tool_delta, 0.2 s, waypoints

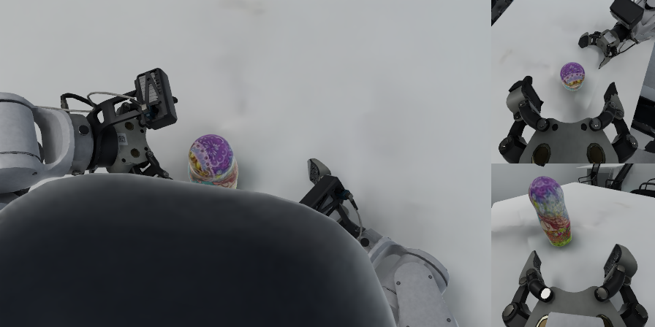R 51 925 308, -73 14 66, 68 7 73, 121. L -86 813 329, 79 57 21, 26 0 -97, 121. Camera 985, 0 94 35, 100 0 0

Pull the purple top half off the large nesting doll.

R500500501 L499500505500500500496
